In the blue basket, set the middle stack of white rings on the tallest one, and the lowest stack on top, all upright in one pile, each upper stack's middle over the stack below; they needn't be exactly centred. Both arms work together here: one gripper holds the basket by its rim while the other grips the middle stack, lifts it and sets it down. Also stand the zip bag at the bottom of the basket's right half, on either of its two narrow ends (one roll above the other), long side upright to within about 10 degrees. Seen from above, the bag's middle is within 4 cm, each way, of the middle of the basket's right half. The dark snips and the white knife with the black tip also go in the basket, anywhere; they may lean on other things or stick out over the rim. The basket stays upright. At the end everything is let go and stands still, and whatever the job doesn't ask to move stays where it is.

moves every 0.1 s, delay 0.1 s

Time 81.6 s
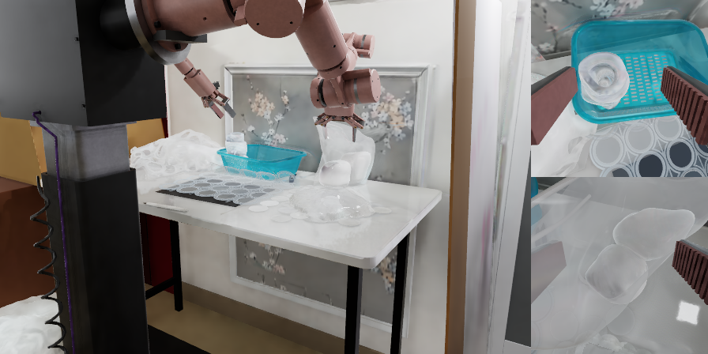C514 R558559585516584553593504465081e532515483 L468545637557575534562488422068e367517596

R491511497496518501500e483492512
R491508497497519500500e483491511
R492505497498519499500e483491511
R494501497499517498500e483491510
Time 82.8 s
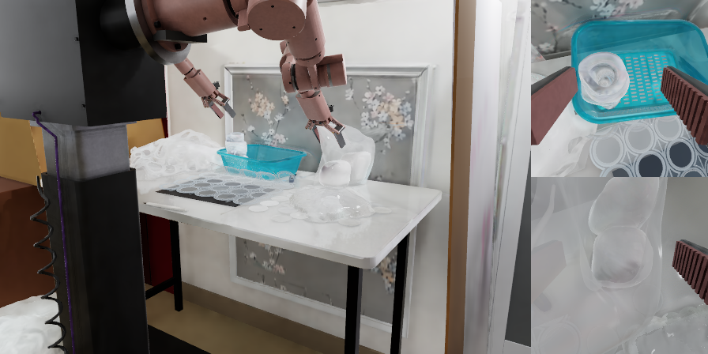C514 R554562582545583533558500419081e518508491 L468545637557575534562488422068e367517596

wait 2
R501508502e500500500
R503522505e499501500
R503525505500499500500e498501500
R501513502e499501500
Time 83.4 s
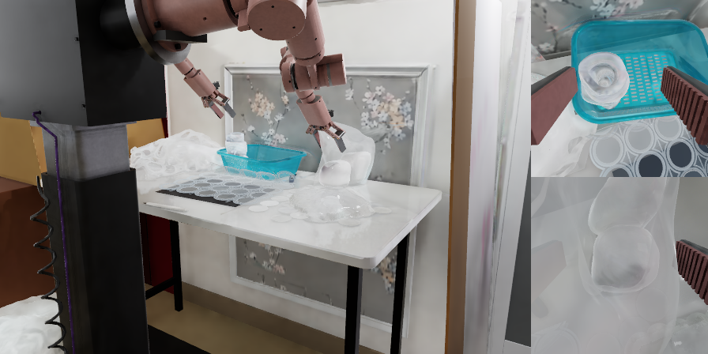C514 R555567583545583533559500419081e517507492 L468545637557575534562488422068e367517596

R500503500
hold
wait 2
R500509501e499499500
R501526501e497502500
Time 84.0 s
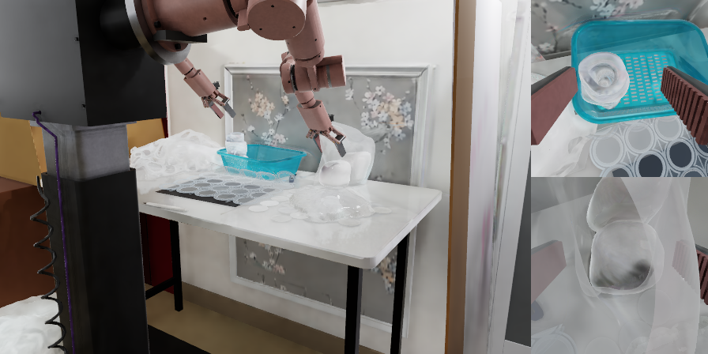C514 R555570584545583534559501419081e517508491 L468545637557575534562488422068e367517596

R500530499e496503499
R499517497e498501500
R500505498
hold
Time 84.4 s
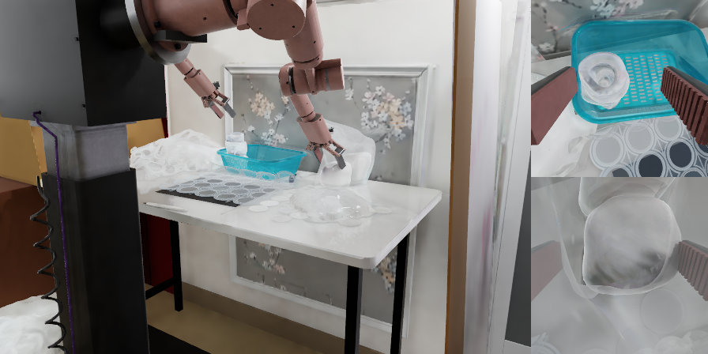C514 R555579583545583533559500419083e516509491 L468545637557575534562488422068e367517596

hold
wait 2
R500500500500500500460
R500500500500500500460
R500500500500500500460
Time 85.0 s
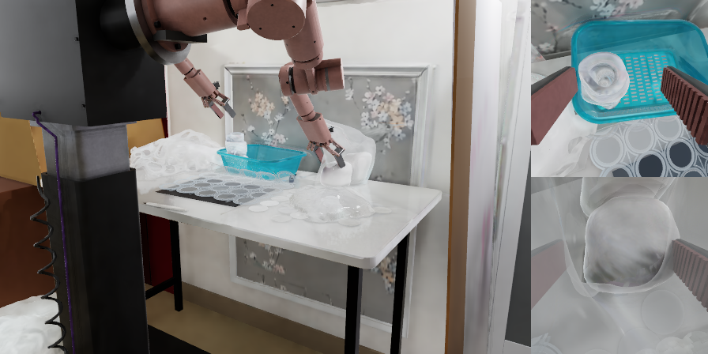C514 R555578584545583533559500419075e516509491 L468545637557575534562488422068e367517596

R500500500500500500460
R500500500500500500460
R500500500500500500460
hold
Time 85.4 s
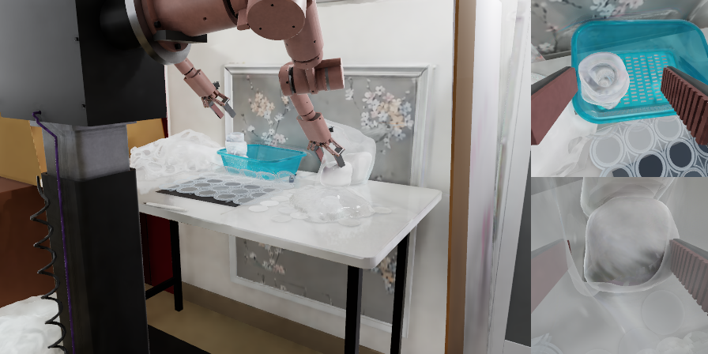C514 R555578584545583534559501419074e516509491 L468545637557575534562488422068e367517596

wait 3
R499490501e500495503
R498465502e500490505
R496439502e501484508
R492427500e501480509
R490433496e501481508
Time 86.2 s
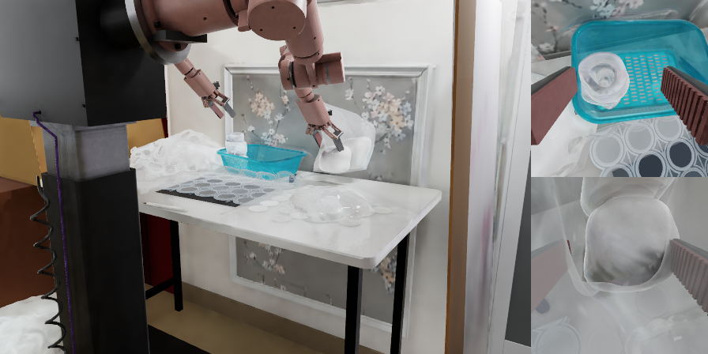C514 R553562583545584532558500419074e517506493 L468545637557575534562488422068e367517596

R492455496e501486506
R496481499e500493503
R500496501
hold
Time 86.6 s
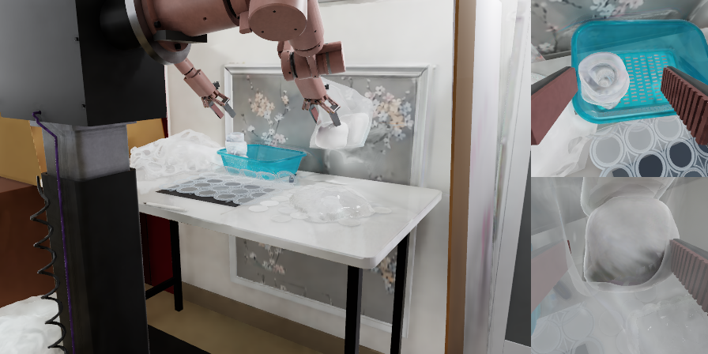C514 R550547581544583533559501419074e517501494 L468545637557575534562488422068e367517596

hold
hold
R497500503501501502490e498498501
R489500510505503507490e495498502
R479500518510506513490e491498503
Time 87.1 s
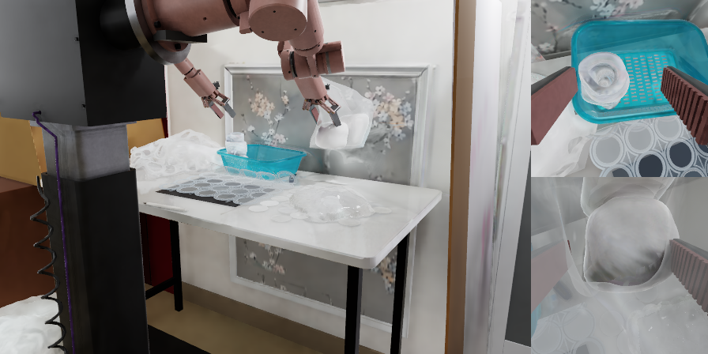C514 R549547583543584534558503418074e516501495 L468545637557575534562488422068e367517596

R468500526514510519490e487497504
R460498532516513525490e484495505
R454494536518516531490e482494505
R452490539519520535490e480494505
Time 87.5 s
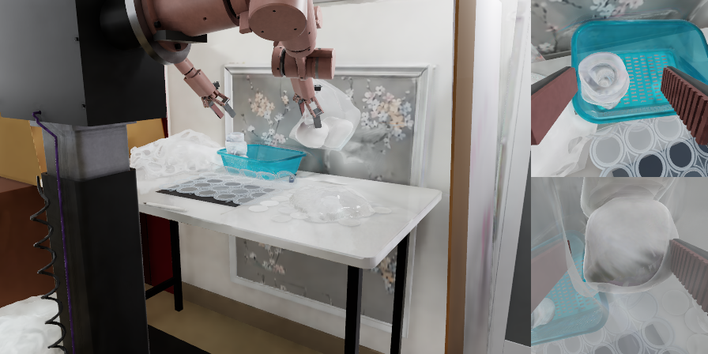C514 R535546595523585547536537415074e511500496 L468545637557575534562488422068e367517596

R453487539518522538490e479493505
R456484538516524542490e479493504
R462483535514526544490e480492504
R468484531511526544490e480493502
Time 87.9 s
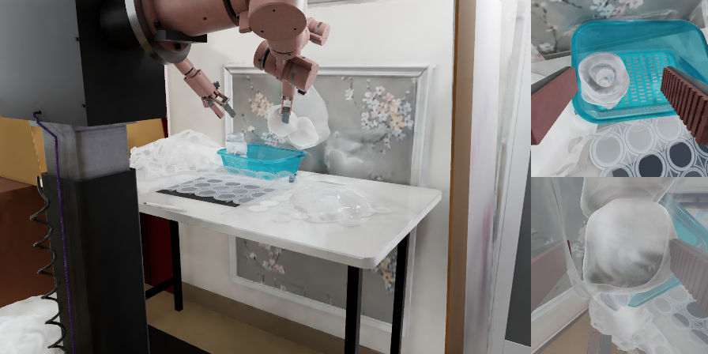C514 R516539612494575566475563426074e502497498 L468545637557575534562488422068e367517596

R475488526508526543490e482494502
R482492522506525541490e483495501
R487496518504523538490e485496500
R490500512502520533490e488496500
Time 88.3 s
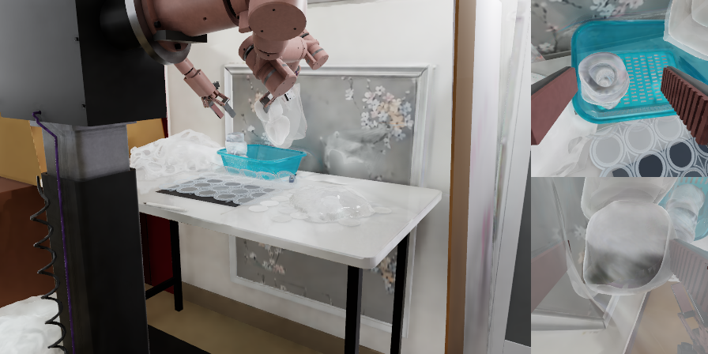C514 R507534623481558579418534455074e495495498 L468545637557575534562488422068e367517596

R494503508501516527490e490497500
R496505505500512520490e494498500
R498503503499507512490e497499500
R498501501500502504490e499499500
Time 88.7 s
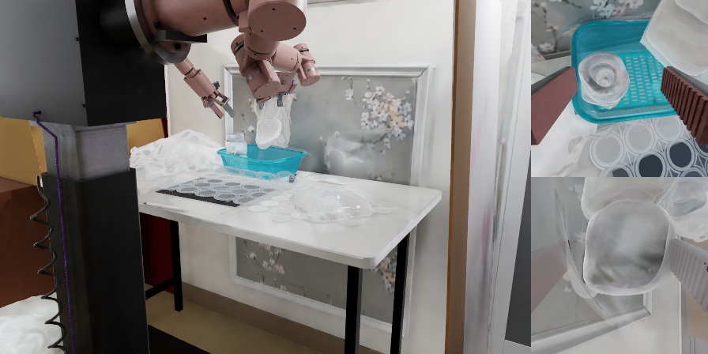C514 R505535626479550584403502475074e491494498 L468545637557575534562488422068e367517596

hold
hold
hold
hold
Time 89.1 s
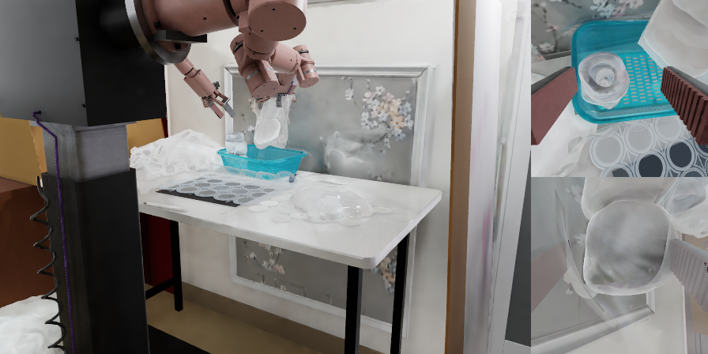C514 R505535626479549584403500476074e491494498 L468545637557575534562488422068e367517596

R500506501e502501500
R500522502e507504500
R500539503500499500490e513508500
R500551501e518511500
R501551498e517512499
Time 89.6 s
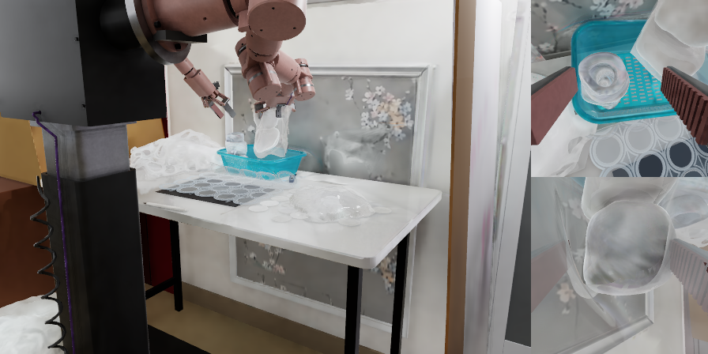C514 R505546628479549585403501475074e494496498 L468545637557575534562488422068e367517596

R500544496499501501490e514510498
R499528497e509507499
R499511498e503503499
R501502499
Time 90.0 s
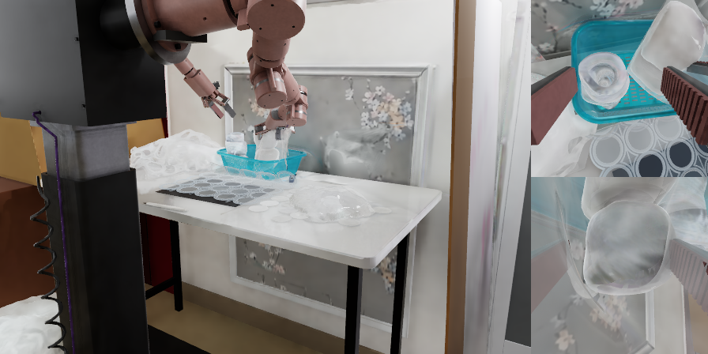C514 R505561627479549584403500476074e499499498 L468545637557575534562488422068e367517596

hold
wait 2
R500501500
R499502500
R500503500
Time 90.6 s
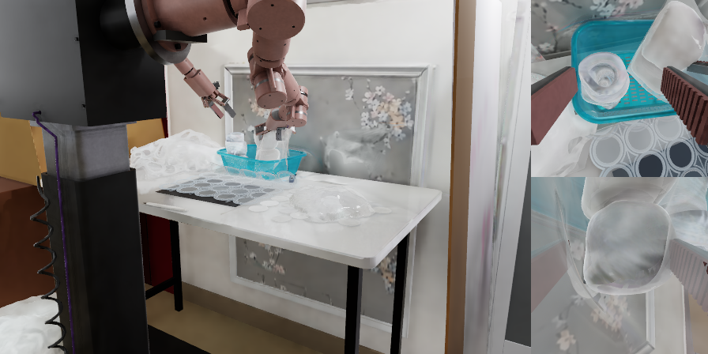C514 R505561626479549584403500476074e500500498 L468545637557575534562488422068e367517596

R500503500
R500502500e504510496
R500500500
R500500500500500500490
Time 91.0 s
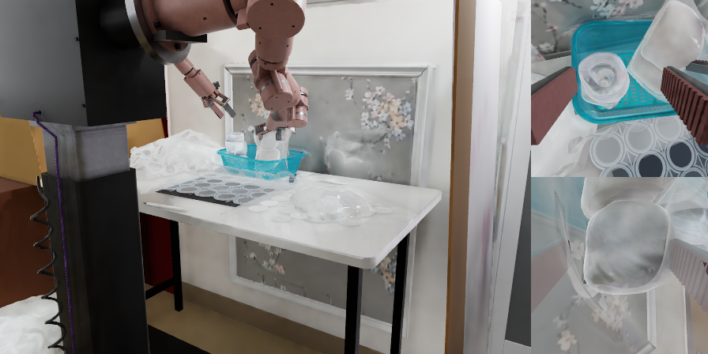C514 R505561627479549585403500476074e501501497 L468545637557575534562488422068e367517596

hold
hold
R500501500
R500502500
R500503500
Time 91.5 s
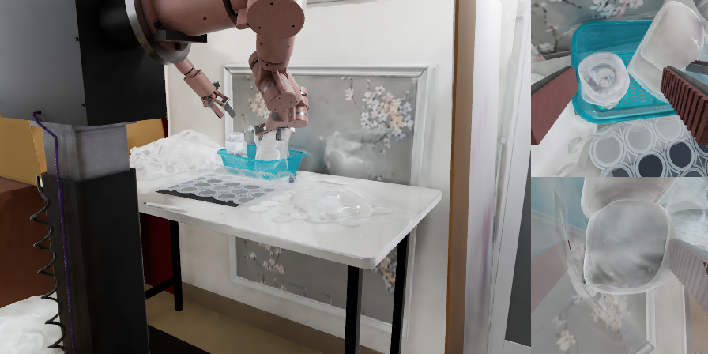C514 R505561627479549585403500476074e501502497 L468545637557575534562488422068e367517596

R500503500
R500500500
R500500500
hold
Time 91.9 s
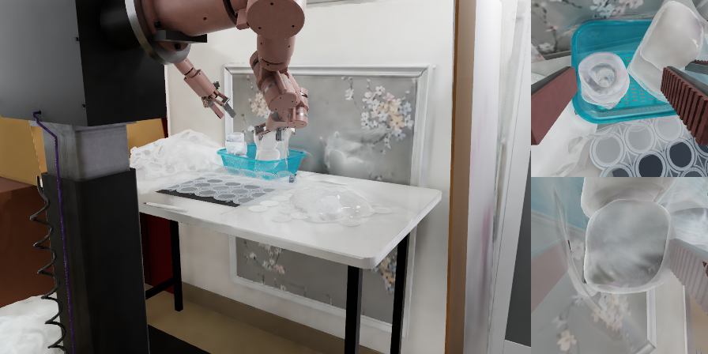C514 R505561627479548585403500476074e501502497 L468545637557575534562488422068e367517596

hold
R500501500500500500514
R500501500500500500510
R500500500500500500508
